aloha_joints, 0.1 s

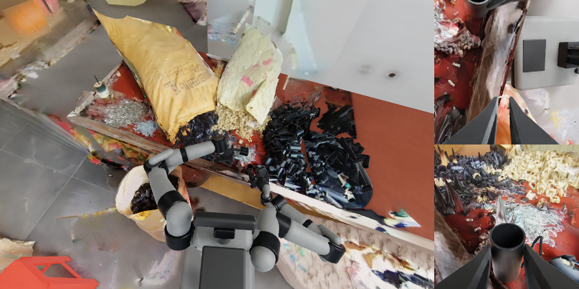R joints 30 83 -1 -147 47 -7 12, 397 -139 55, 84 50 -20, 51 -86 0, 31. L joints -63 28 -61 -109 9 66 -74, 393 -21 108, -21 -25 -95, -98 3 21, 11. Camera -163 20 1174, 53 3 -85, 7 -100 1
[-1.102, 0.497, -1.062, -1.910, 0.159, 1.143, -1.293, 0.13, 0.531, 1.445, -0.021, -2.573, 0.821, -0.130, 0.212, 0.35]

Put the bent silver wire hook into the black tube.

[-1.102, 0.497, -1.062, -1.910, 0.159, 1.143, -1.293, 0.07, 0.531, 1.439, -0.027, -2.570, 0.816, -0.126, 0.205, 0.28]
